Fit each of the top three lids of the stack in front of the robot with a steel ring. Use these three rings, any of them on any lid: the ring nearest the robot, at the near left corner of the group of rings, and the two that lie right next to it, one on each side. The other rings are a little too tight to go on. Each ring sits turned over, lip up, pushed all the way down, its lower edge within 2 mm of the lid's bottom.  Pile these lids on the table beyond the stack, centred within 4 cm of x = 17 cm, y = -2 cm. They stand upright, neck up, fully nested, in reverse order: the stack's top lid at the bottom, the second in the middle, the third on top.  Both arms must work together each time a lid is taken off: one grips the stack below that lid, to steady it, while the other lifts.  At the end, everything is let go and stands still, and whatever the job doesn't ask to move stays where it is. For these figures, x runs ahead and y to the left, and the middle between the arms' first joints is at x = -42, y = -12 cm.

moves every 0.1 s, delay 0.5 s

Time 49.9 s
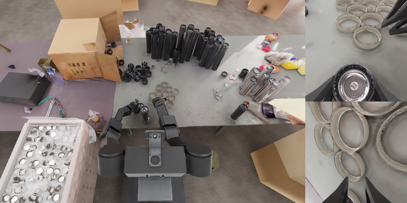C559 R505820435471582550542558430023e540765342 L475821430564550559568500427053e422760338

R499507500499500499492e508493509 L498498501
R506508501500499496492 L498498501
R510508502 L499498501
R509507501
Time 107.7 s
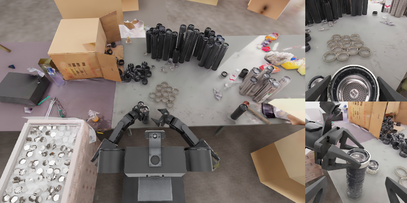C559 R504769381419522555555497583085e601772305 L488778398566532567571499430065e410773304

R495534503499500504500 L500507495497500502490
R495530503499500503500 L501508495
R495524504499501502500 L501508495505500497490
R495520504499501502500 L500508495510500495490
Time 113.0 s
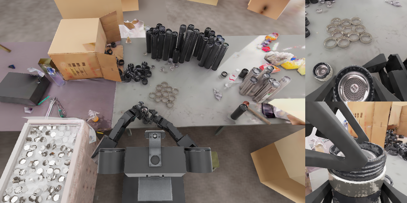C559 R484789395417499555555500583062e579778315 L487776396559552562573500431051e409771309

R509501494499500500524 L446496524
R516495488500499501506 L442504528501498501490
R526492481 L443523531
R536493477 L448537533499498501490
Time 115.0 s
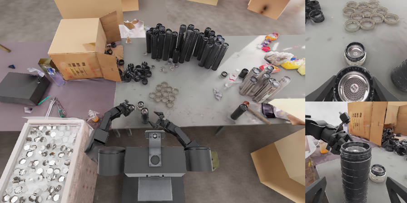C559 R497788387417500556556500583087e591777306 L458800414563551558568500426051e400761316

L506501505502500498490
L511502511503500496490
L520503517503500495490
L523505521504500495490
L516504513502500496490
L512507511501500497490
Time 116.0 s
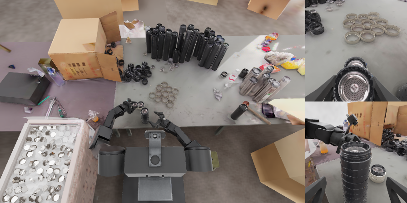C559 R498788387417500556556500583087e591777306 L466800422567541562568501426051e406763323

L504509505502499497490
L503509504501500497490
L504509503501500498490
L503506503
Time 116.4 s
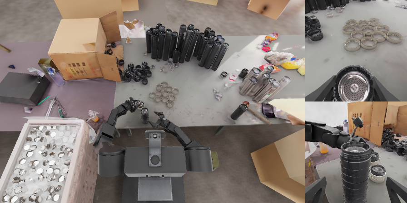C559 R498788387417500556556500583087e591777306 L470801427569535564568501426051e411763327

L502507501
L501508500
L500508501
L500506500
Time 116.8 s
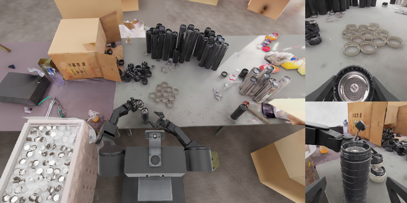C559 R498788387417500556556500583087e592777306 L473803429570529565568500426051e414763330

L500503500
hold
hold
hold
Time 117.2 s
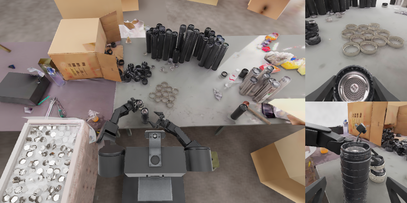C559 R498788387417500556556500583087e592777306 L473805429570528565568500426051e415762332

L501503500
L501506501
L502507501
L503506502
L503503503
L503502504
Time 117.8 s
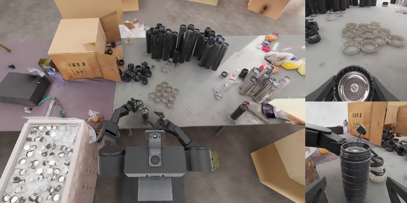C559 R498788387417500556556500583087e592777306 L473806429570529565568500427051e416762332

L503500503
L503501502
L503502502
L503502502
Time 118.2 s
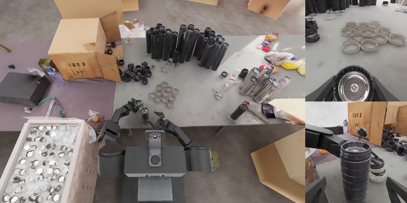C559 R498788387417500556556500583087e592777306 L474808430570529565568500426051e417762334

L503504502499500502490
L502506501498500503490
L502507501496500504490
L502508501494500506490
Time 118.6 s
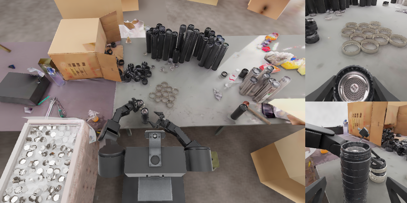C559 R498788387417500556556500583087e592777306 L475808431570529565568500427051e418761335

L501505501496500504490
L501505500496500503490
L501507500494500506490
L501508500493500507490
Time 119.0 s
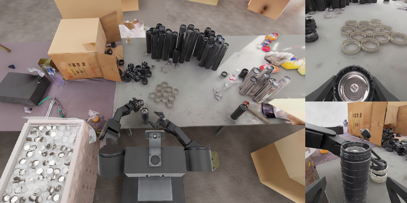C559 R498788387417500556556500583087e592777306 L476810432570532564568501427051e419761336

L501509498493500506490
L501507497496500503490
L500506496
L500506496
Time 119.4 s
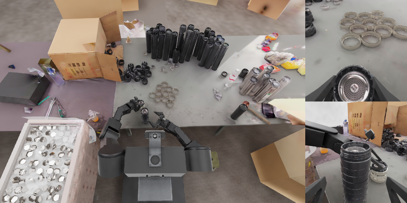C559 R498788387417500556556500583087e592777306 L476811433567541562567501426051e420760338

L500506496
L500506496
L500506496
L500505496
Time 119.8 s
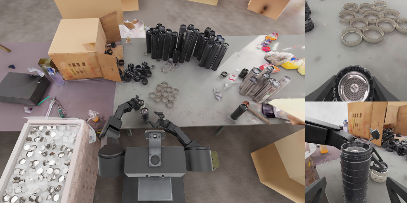C559 R498788387417500556556500583087e592777306 L477812434564549559567502426051e421759340

L499505496
L499505496
L499505497
L499505497
L499505497
L499505497
L499505497
L499505497
L499505497
L499504497
L499505497
L499504497
L499505497499500501514
L499505497499500501509
L500504497499500501508
L499496503
L499495504
L499495504
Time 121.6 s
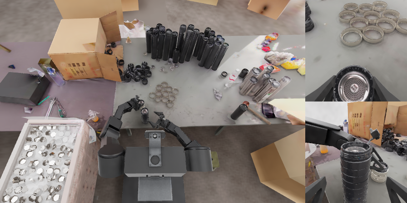C559 R498788387417500556556500583087e592777306 L477812434564549559568501426051e421759339

L500497505
L500499506
L500501506
L500503504
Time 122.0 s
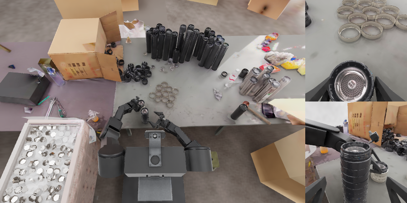C559 R498788387417500556556500583087e592777306 L477815432564550558567501426059e421760339

L500504502
L500505501
L500505501
L500504500
L500505499
L500504499
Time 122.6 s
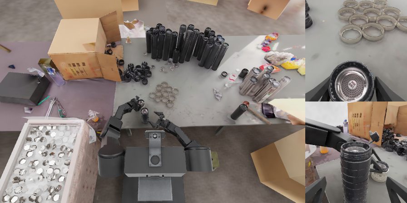C559 R498788387417500556556500583087e592777306 L477815434564549559568500426059e422759340

L500504499
L500504499
L500504499
L500504499
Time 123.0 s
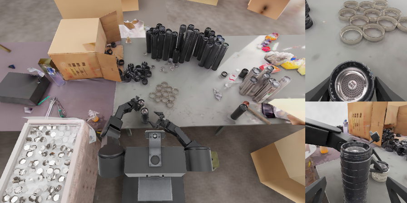C559 R498788387417500556556500583087e592777306 L477815434564549559568501426059e422759341

L500504499
L500504499
L500504499
L500504499
L500504498
L500501498
L500498498
L500496498
L500493499
L501493499501500498527
L502493500501500498526
L501493501501499498515
L500493502
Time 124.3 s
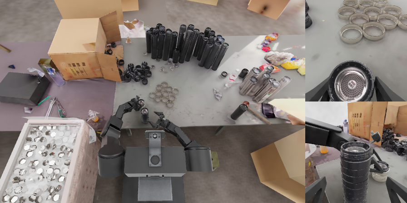C559 R498788387417500556556500583087e592777306 L477815434563551559567502426059e422759341

L500494502
L501494502
L501494502
L500493502
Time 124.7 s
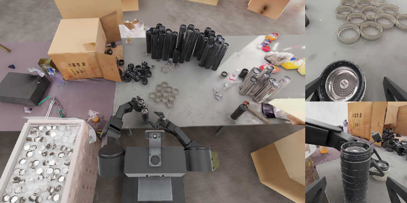C559 R498788387417500556556500583087e592777306 L478815433563552557567501426084e422759340

L500491502
L499485502
L498479503
L498468505503500499500
L499460506503500499500
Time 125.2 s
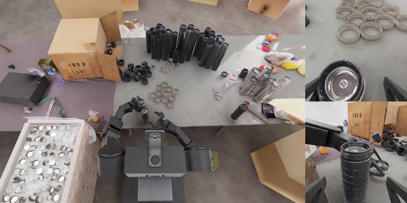C559 R498788387417500556556500583087e592777306 L478815433563551558567500426085e422760340

L492458499504501499500
L485461492504501499500
L473471482503500500500
L470475478503500500500
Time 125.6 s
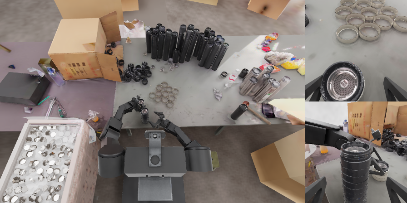C559 R498788387417500556556500583087e592777306 L478812432563553557567499426085e421761338

L475478481503501500500
L482478487503501500500
L493482496503500500500
L498488501503500500500
